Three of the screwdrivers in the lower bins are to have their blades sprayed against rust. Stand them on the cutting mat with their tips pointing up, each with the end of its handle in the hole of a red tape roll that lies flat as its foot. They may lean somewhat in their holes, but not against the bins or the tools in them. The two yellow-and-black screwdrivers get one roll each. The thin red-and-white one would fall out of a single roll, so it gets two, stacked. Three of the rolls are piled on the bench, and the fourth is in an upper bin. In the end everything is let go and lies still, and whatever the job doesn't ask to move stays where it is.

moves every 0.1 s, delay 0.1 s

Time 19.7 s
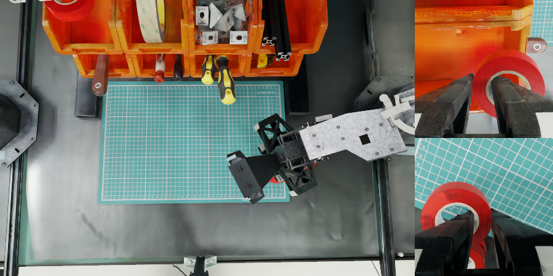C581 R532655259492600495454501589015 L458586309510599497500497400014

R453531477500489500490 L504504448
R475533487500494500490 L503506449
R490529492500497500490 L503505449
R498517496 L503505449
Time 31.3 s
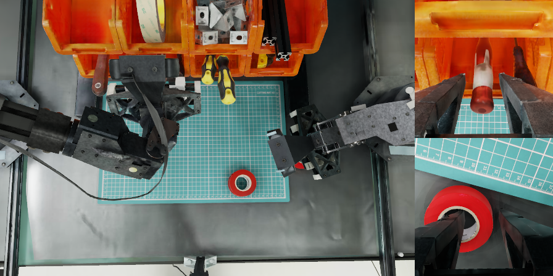C581 R558668269490599497474500597032 L482625304499553585600500501030

R501502501 L501502499
R501502501
R502503502
R501501501500500499468
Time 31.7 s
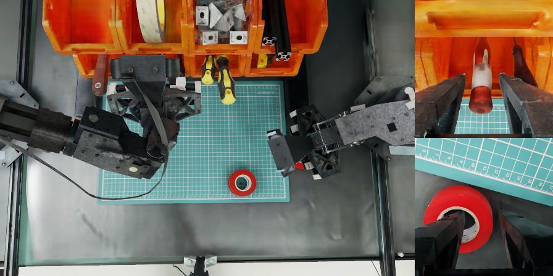C581 R558668269490599497474500597032 L483626304500553585600500500030

R501501501500499499469
R501501500500500499482
R500500500500500499487
R500500500500500500487
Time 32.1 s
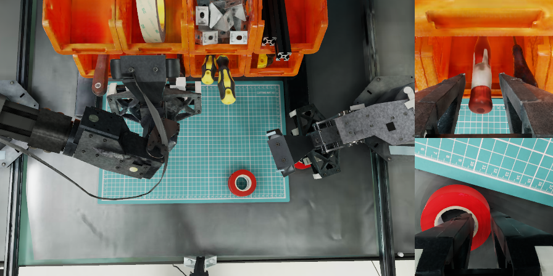C581 R558668270490599497473500596014 L483626304500553585600500500030

R500500500500500500487
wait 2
R500494500 L499500499500500500469
R500488500 L499500500501500500469
R499482499 L500500499500501500482
R494479498 L500500500500500500482
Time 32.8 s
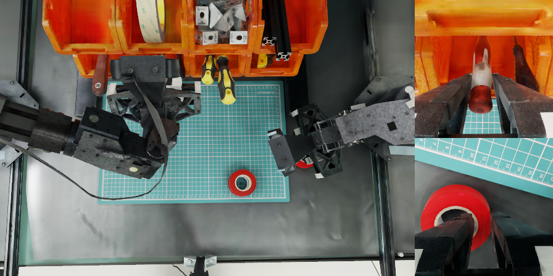C581 R560667270494600498473500596014 L482626304500553585600500500018

R493484498499500503490 L500500499500500500482
R493489498499500503490
R493492498499500503490
R493493498499500503490
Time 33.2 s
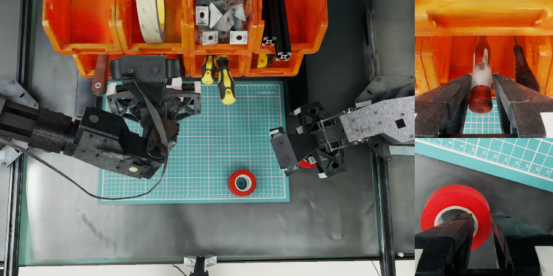C581 R560664270494600498474501596014 L482626304500553585600500500018

R492493498499500504490
R493493498499500504490
R494495499
R496497499
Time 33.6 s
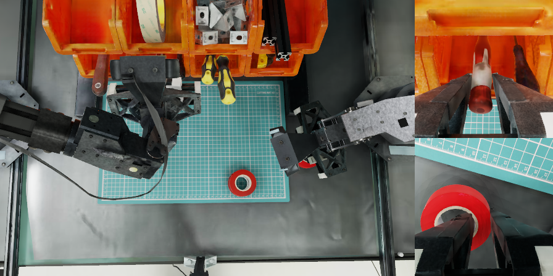C581 R559663270492600497474501596014 L482626304500553585600500500018

R498498500
hold
hold
hold
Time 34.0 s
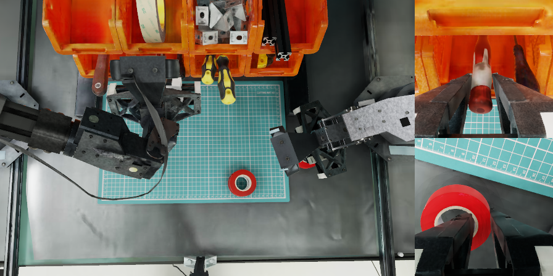C581 R559662270491600497474501597014 L482626304500553585600500500018

hold
R493500493500498499490 L501494489
R484500485500496499490 L501490478
R471500471501492499490 L503479457
R462500459501489499490 L503472442
R462505458500488499490 L504467431
